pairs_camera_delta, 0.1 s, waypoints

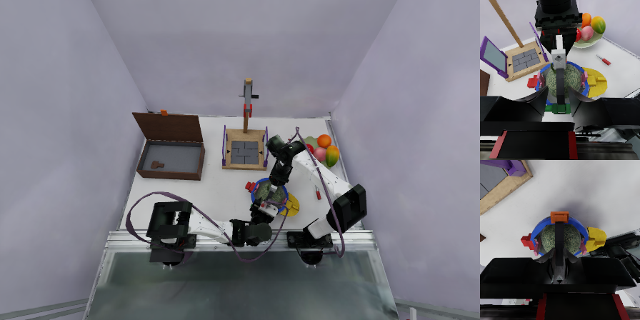R 162 100 889, 2 39 92, 89 40 -19, 18. L 111 178 842, 43 -70 58, 89 44 -12, 47. Camera 973, 2 -50 -87

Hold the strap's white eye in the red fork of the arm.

R: position x=+0 y=+0 z=+0 rotation rx=+0.4 ry=+0.0 rz=+0.3 grip=-18 | L: position x=+15 y=-15 z=-1 rotation rx=-0.4 ry=+2.4 rz=+0.0 grip=+1
